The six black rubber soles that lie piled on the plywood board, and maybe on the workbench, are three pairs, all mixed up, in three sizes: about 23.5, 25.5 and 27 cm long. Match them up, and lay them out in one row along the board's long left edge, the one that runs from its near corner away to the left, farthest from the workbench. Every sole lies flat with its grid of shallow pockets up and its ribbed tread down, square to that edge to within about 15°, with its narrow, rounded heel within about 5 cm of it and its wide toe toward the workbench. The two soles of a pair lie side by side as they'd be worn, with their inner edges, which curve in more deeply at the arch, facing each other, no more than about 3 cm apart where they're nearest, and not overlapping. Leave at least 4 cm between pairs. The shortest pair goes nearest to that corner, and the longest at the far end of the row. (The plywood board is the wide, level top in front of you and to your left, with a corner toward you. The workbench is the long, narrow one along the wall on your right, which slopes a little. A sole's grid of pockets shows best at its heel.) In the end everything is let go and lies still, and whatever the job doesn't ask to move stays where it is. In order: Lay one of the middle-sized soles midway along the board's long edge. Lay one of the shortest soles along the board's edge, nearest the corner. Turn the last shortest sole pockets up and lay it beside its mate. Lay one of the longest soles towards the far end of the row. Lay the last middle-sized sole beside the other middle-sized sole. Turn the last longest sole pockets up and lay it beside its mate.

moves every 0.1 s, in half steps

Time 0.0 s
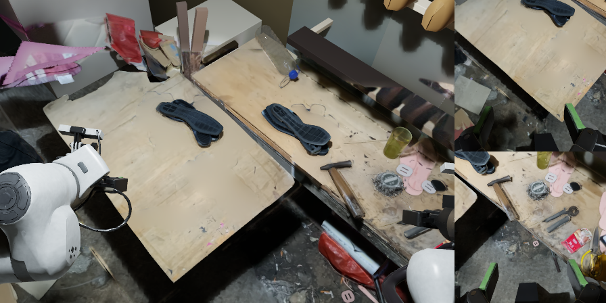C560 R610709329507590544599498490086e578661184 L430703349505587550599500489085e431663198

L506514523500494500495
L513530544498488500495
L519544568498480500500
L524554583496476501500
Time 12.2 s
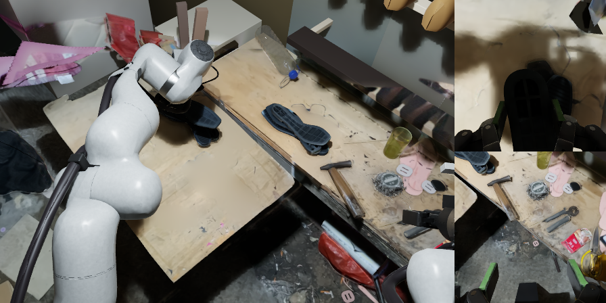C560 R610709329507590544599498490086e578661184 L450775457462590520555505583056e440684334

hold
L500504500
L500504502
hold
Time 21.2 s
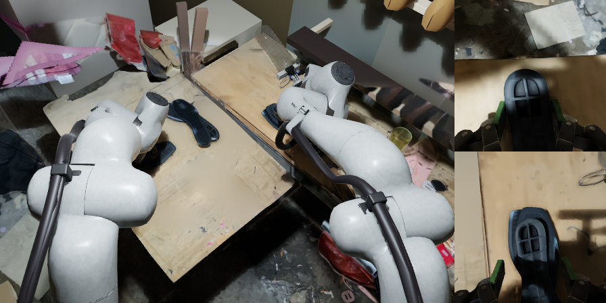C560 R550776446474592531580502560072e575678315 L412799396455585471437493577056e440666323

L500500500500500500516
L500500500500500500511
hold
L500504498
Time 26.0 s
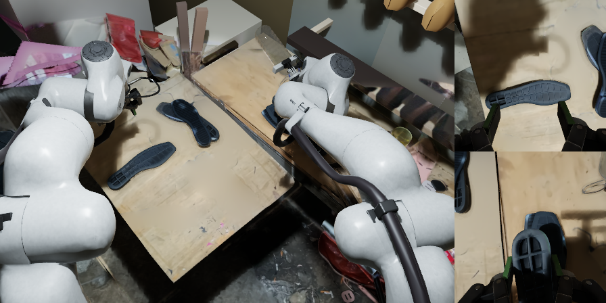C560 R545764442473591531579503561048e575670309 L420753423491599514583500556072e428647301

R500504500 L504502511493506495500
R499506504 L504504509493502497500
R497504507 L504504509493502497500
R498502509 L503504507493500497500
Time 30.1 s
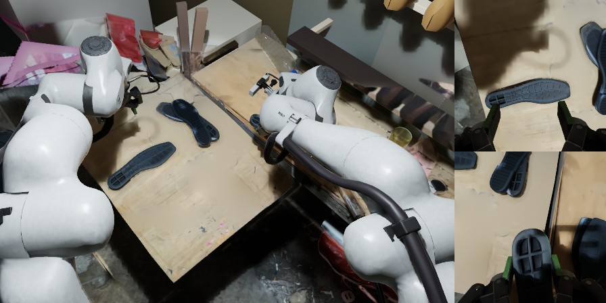C560 R527762422464591520557504582047e575660301 L420753424492599511584501554072e427649304

R457482413501474506490
R449482404502472508490
R460484418502478508490
R459484414501476506490
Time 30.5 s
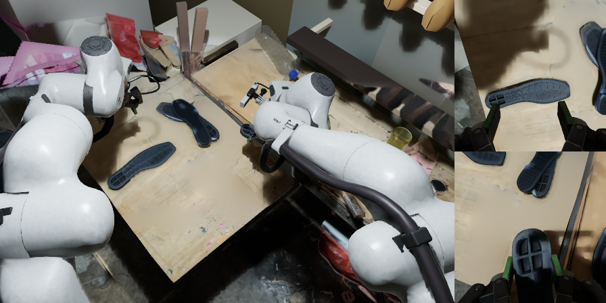C560 R519761413460590516547505588047e575657297 L420753424492599511584501554072e427649304

R458486410501474506490
R451488404501470506490
R462488418499476506490
R459490414499476506490
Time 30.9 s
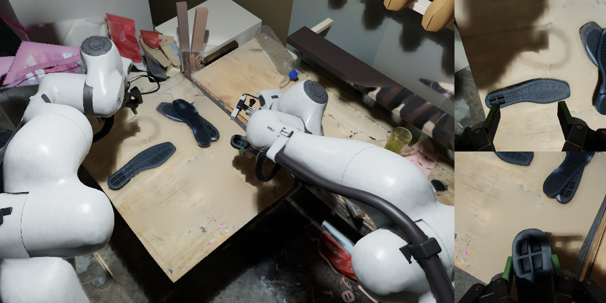C560 R512760403457590511535505593047e574654294 L420753424492599511584501554072e427649304

R458492410499474506490
R451494402499470506490
R463492415497476507490
R463494413497474507490
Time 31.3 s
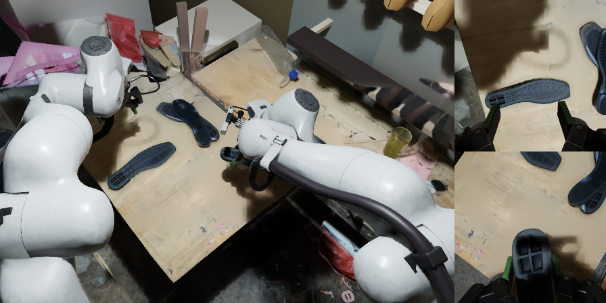C560 R505761394455589506523505597047e574652291 L420753424492599511584501554072e427649304

R461496412497472507490
R453498403497470507490
R464496419499476506490
R462500418499476506490
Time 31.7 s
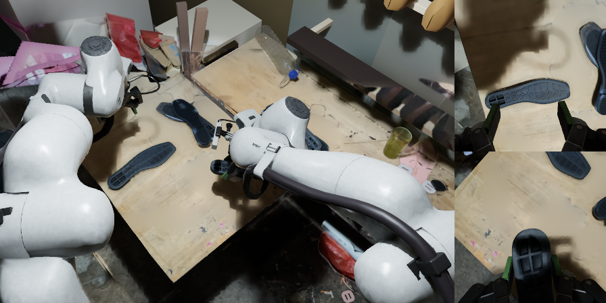C560 R498762384453588499511506599047e573651290 L420753424492599511584500554072e427649304

R461502414499474506490
R454506407499470506490
R465502421499476506490
R462506420499474506490 L517502505
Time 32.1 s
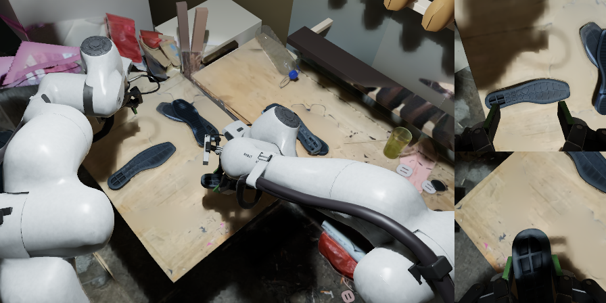C560 R491765375452588493498506600047e572650289 L420753424492599511584500554072e427649304

R462508418499474506490 L534502508500502500500
R454512409499470506490 L549504513498502498500
R463508424499476504490 L541504512
R459512422497476505490 L554506518496500499500
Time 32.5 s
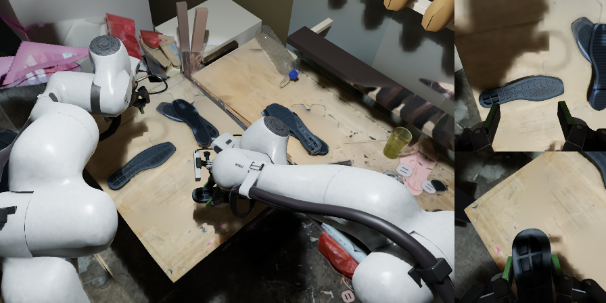C560 R485767366452587488486506599047e571650288 L425753425493599512585500552072e429649304

R456516421497474505490 L565510522496500499500
R449522414497470507490 L582514525494502499500
R458520431499476506490 L567514522492500500500
R456524429499476506490 L567518522490500500500
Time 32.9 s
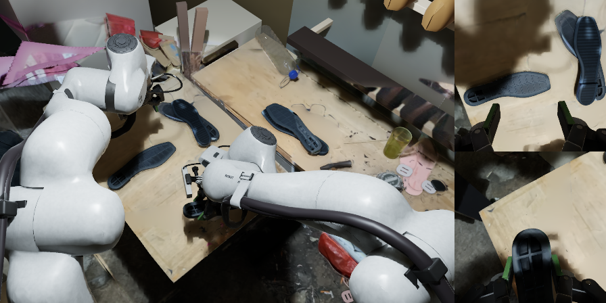C560 R479770357453586482474507596047e569651288 L436753427494599512587499550072e431650306

R453526427499474506490 L568522524490500500500
R446530421499472506490 L574524526490500500500
R455524435499476506490 L559522523492500502500
R455526435499476504490 L562526525490500502500
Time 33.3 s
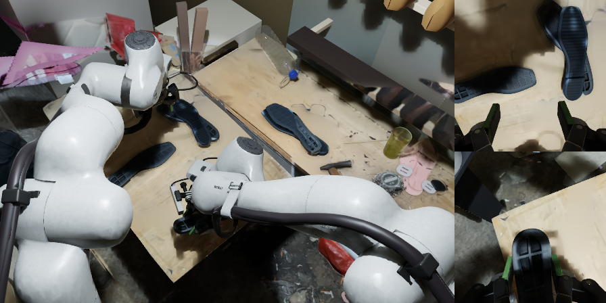C560 R472774347454585475462507592047e567652289 L447756429496599509588499548072e433653310

R455528435501474506490 L562530525491500504500
R450532428501470506490 L568536528491500504500
R458528443501476504490 L552530525493500503500
R467548457503482504490 L554538524493500503500
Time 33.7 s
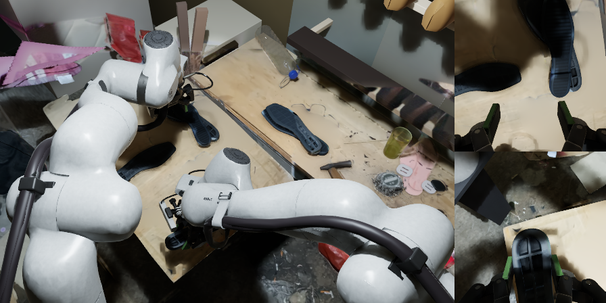C560 R466779337457584468450507587047e564655292 L458760431497600507589499546072e437658315

R475566474503488504490 L556542526491500506500
R476586482503490504490 L565548528491502506500
R481582487503492504490 L569558530491502506500
R482570493503494504490 L567568530493502503500
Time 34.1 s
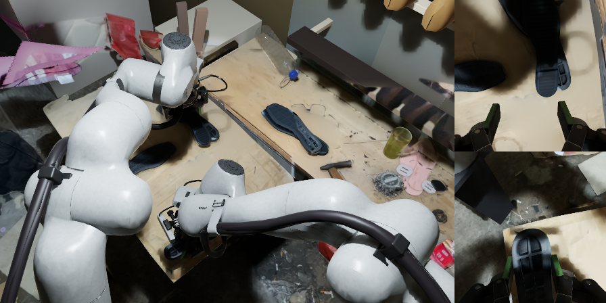C560 R465789333458584466447507584047e562659296 L469766434497600504590500544072e440663320

R484550501 L559570529493500503500
R487530505 L537554525493498503500
R487520507 L518552521495498505500
R489516504 L505546517495496505500
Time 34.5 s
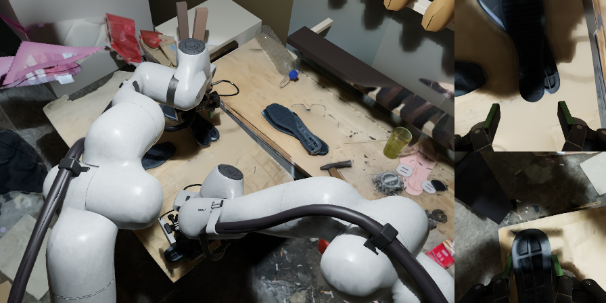C560 R464794333457584466446507584047e561663299 L476775436498600502591501542072e443670325

R491516504 L499544515497496505500
R492516502 L496540513497496505500
R492516502 L498536513499496504500
R492514502 L499532515
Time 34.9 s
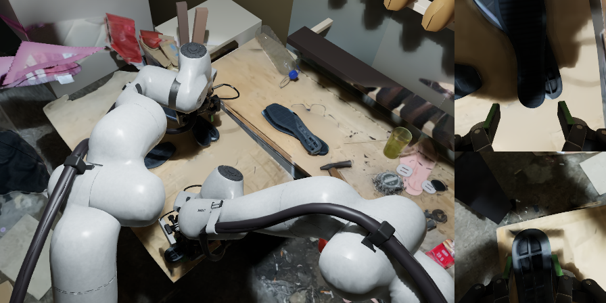C560 R464796333457584466446507584047e561664300 L477780436498600501590502543072e443673327

R492512502 L499528515
R492512502 L499528516e509526515
R493512503 L499528516e511526514
R493512503 L499526516
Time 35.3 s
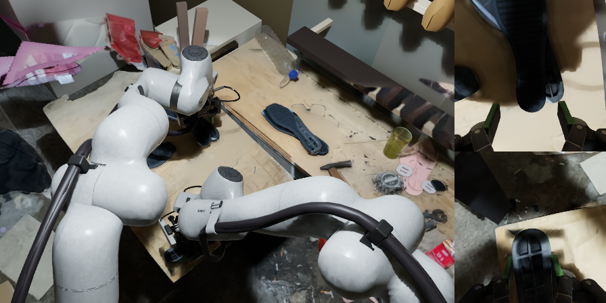C560 R464797333457584466446507584047e560665301 L477783436497600501591503542072e444675328

R493510503 L501522514
R494508503 L500516512
R494506501 L498512513
R494504501 L496508513
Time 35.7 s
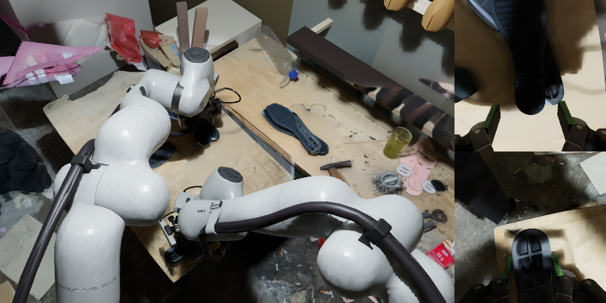C560 R463798333457584466446506584047e560665301 L477784436496600501591503542072e445675329

R494504501 L496508513
R496502501 L498508513
L498510511
L499508506
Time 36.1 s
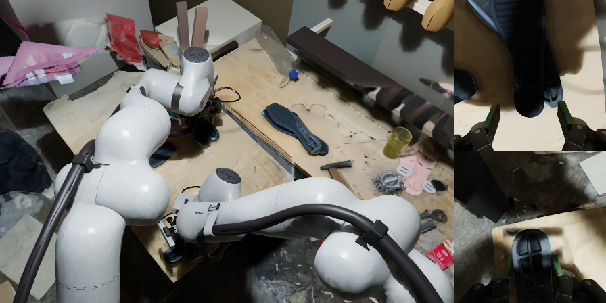C560 R463798333457584467445505583047e559665301 L477785437497600501590503544072e445677329

L499504504
hold
hold
L498496498
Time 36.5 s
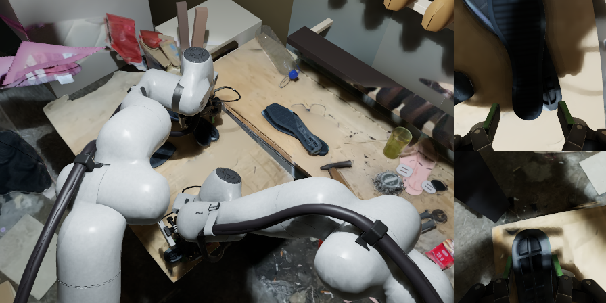C560 R463799334457584467445505583047e559665301 L477785438497600501590502544072e445678330

L497498496
L497498496
L497498496
L497498494
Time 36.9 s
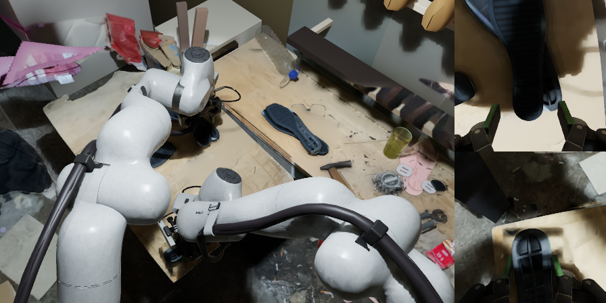C560 R463798334457584467445505584047e559665301 L477785438496600502590503544072e445678330

L499498494
L499498494
L499498494
L499498494
L499498496
L499498496
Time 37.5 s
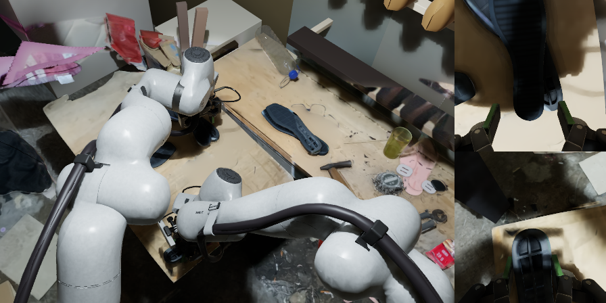C560 R463798334457584467445505584047e559665301 L477785438496600501590503544072e445678330

hold
hold
R500498498498500500516
R500498498498500500516
R500498498500500500516
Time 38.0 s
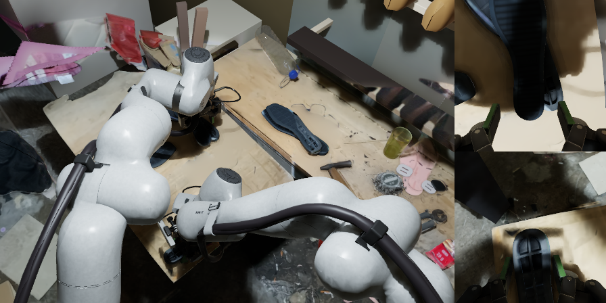C560 R463798334457584467446505584053e559665301 L477785438496600501590503544072e445678330

R500498498500500500510
hold
hold
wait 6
R523486514 L500524498496502501500
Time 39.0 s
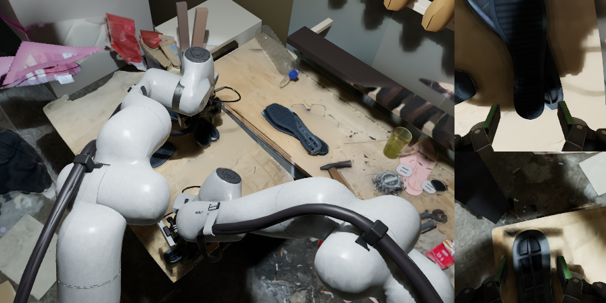C560 R463798334457584467445505584063e560665301 L477785437496600501590503544072e445677330

R544472526 L501546496494502503500
R564456537 L500558498
R579446540 L503564504
R586440536 L504564509
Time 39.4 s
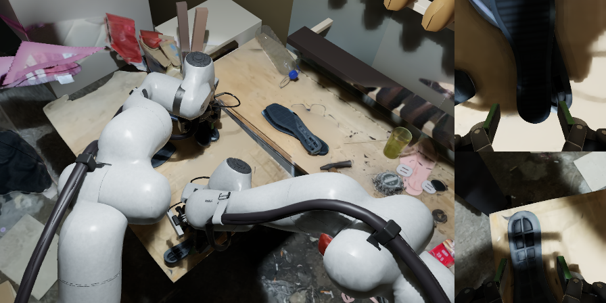C560 R468795340456584468447504585063e563663301 L476790435494600498590506543072e445679330

R569452519 L505548515
R568452513495498497511 L506532521
R568452513493498497511 L507520525
R575448520493500497509 L507514527506500499500
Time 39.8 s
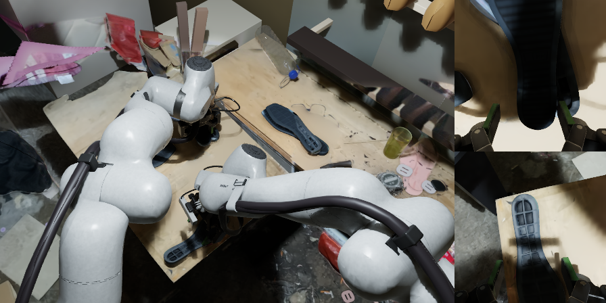C560 R477788345455583467447505585074e568659298 L476794433494600496590507543072e445681331

R564458516 L507514527506500499500
R560456515484508499500 L507514525
R555452512472516501500 L506512519
R547452513462524501500 L502508512
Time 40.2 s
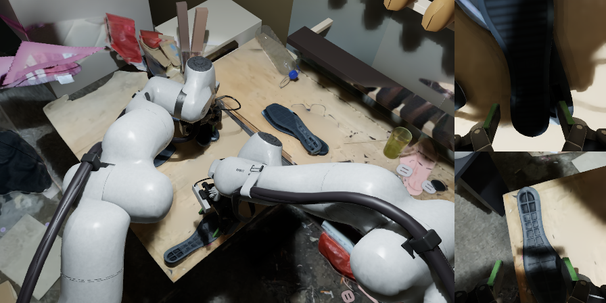C560 R486781349453580463451512587074e574656297 L477795436495600498590506543072e445683332

R543450520456530502500 L499504506
R535452522453532501500 L498500502500500500460
R528456519451532501500 L498496498500500500460
R524460520451532501500 L497496496500500500460
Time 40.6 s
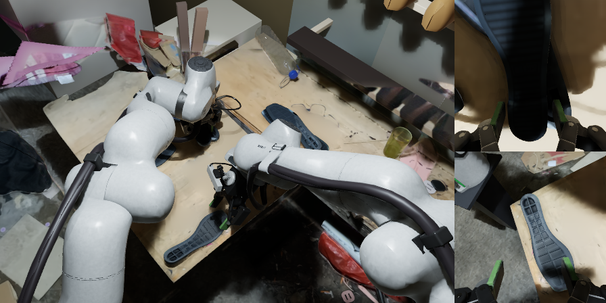C560 R492773352445570455464529589074e578657298 L477796437495600499590505543055e446684333

R522464520450532504500 L497496496500500500460
R523466522450534504500 L499498494500500500460
R523466524450534504500 L499498494500500500460
R523464526450532504500 L499498494500500500460
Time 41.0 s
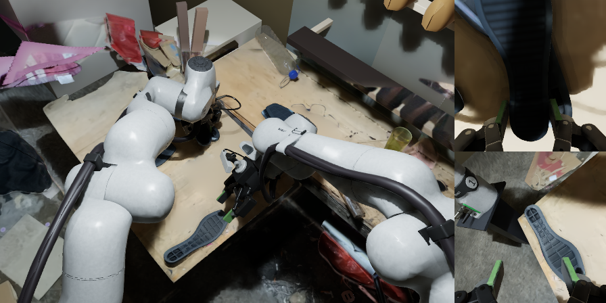C560 R495767354435558451478548585074e582658300 L477796437495600499590505543051e446684333

R525464526448532504500 L499498494
R525464526448532504500 L498478490
R525466526447532502500 L497458486
R527468523449530502500 L496430478
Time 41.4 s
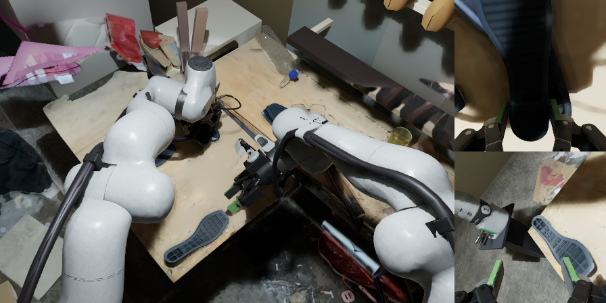C560 R499761358425544451490566574074e587660302 L477794438494600499590505543051e446683332

R525468524452528503500 L493406473
R519476517462522501500 L492412469
R521476516462520501500 L490406461
R521476516460522502500 L491406455494498499490
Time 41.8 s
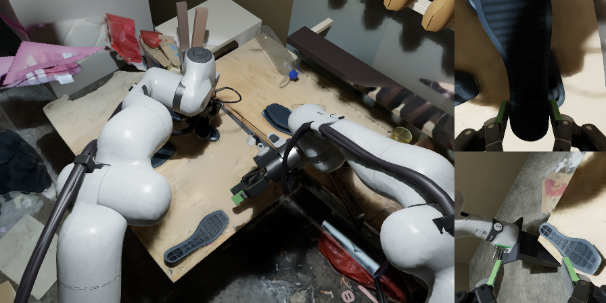C560 R502758360419535453496577564074e590661302 L476784437494600502590505543051e445677329

R519480513465518501500 L494422456491498498490
R525480515462522501500 L497446462491498498490
R527478515458524502500 L500470467491498496490
R532474516452528503500 L503488471491500496490
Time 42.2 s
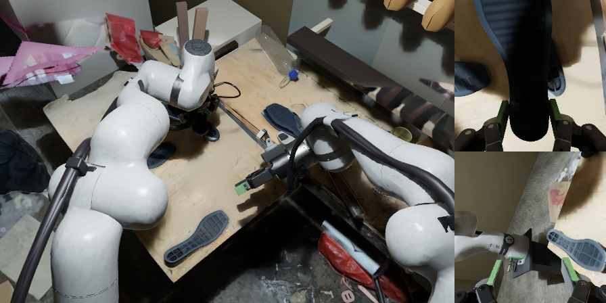C560 R504753364413526458501586551074e592661303 L475775435492600502590506543051e445671326

R538472515448530504500 L505494475491500496490
R540472515448530504500 L506494477493500495490
R539472513448530504500 L506490480493500495490
R539472511447530502500 L505490483495500495490
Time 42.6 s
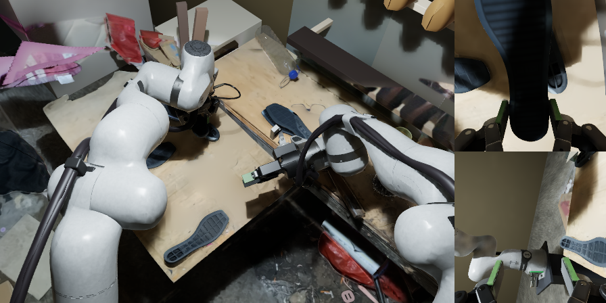C560 R508749369406514469504595529074e596661302 L475776434493600500590506543051e445671325

R538470509447530502500 L502490487
R540468507447530502500 L500492492
R540466507447530502500 L499496496
R542466506447528502500
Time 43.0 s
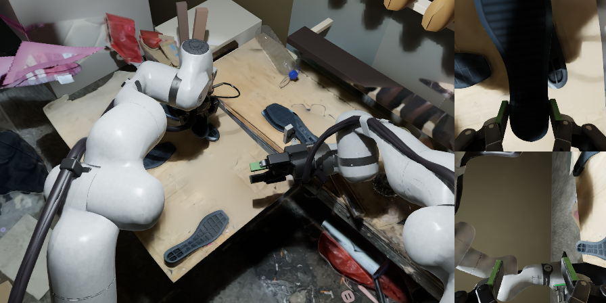C560 R514745374401504484503600503074e599659300 L476774432495600499590505544051e444669325

R542466506447528502500
R542468506447528502500
R542468506447530502500 L500502502
R540472505449528500500 L501502504
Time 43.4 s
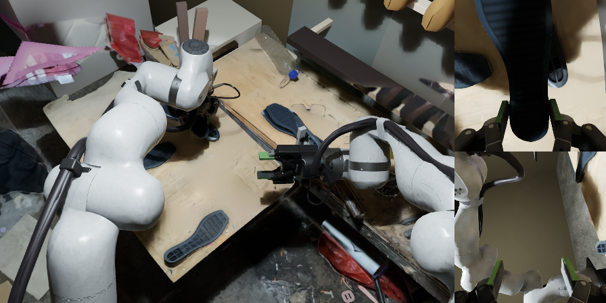C560 R518741377400498497499598482074e600656296 L476774432495600498590506543051e444669324

R535476503455524498500 L501502504
R531482500461522497500 L501502504
R522492496471514495500 L501502504
R517496495473512495500 L501502504
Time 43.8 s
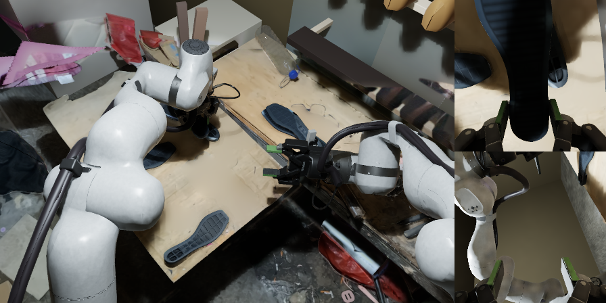C560 R523737380400496509494594466074e600652291 L476774432495600498590506543051e444669324

R516498497475512495500 L501502504
R518496501475514497500 L501502504
R520496500473514497500 L501502504
R520494500473514497500 L501502504
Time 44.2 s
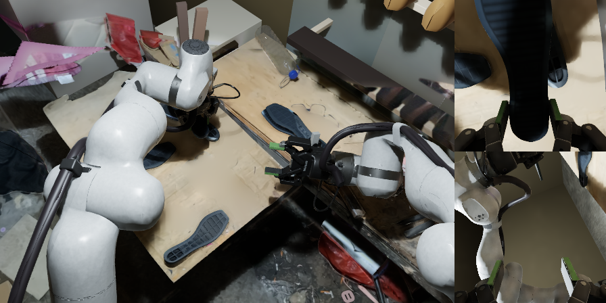C560 R524736381401497515490590458074e599651289 L476774432495600498590506543051e444669324

R518498497479510496500 L501502504
R513500493483506495500 L501502504
R508502490487504494500 L501502504
R506504491489502496500 L501502504
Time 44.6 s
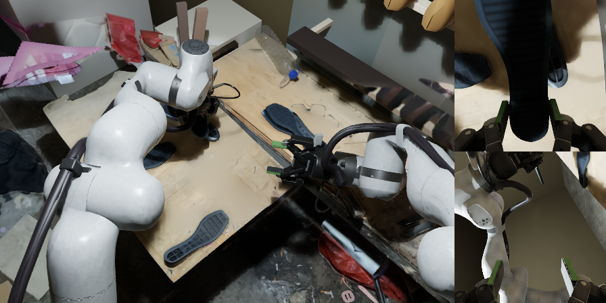C560 R526735381402497518489588454074e598649287 L476774432495600498590506543051e444669324

R504504491491502496500 L501502504
R505504493491502496500 L501502504
R505504493493502495500 L501502504
R503500495495500497500 L501502504
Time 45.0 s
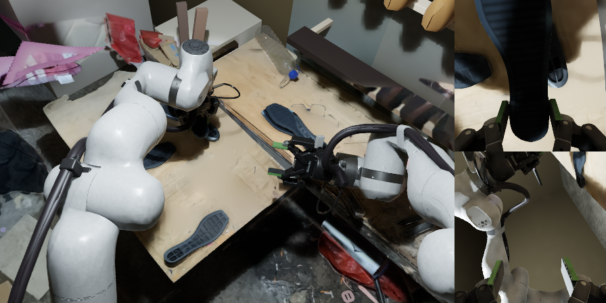C560 R526735381402499519490587452074e598649286 L476774432495600498590506543051e444669324

L501502504
L501500504
R496502499 L501500504
R496504499
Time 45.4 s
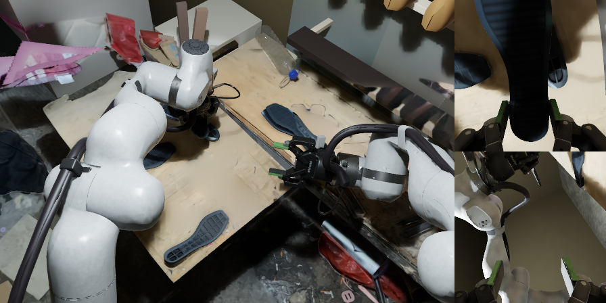C560 R527735380402500519490587451074e597648285 L476774432495600499590505543051e444669325

R496504501
R496504501
hold
hold
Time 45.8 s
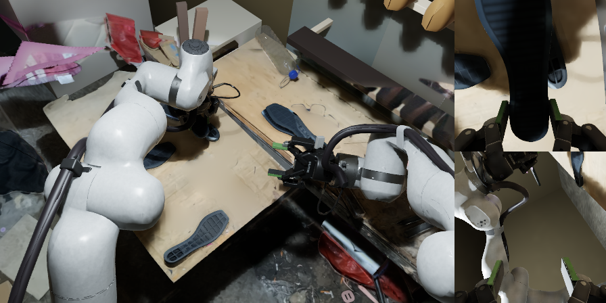C560 R526735380402500519491586451074e597648285 L476774432495600499590505543051e444669325

hold
hold
hold
hold
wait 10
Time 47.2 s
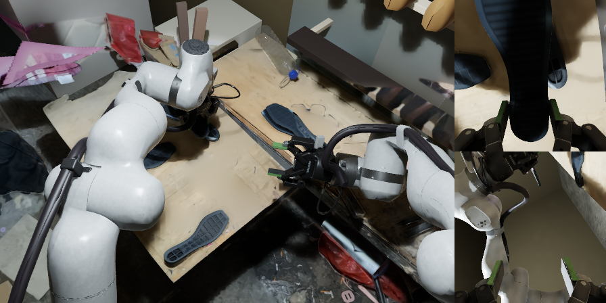C560 R526735381402500519490587451074e597648286 L476774432495600499590505543051e444669325

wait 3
L506490487498500490490
L512482475498500480490
L520466453498500466490
L521452431497500454490
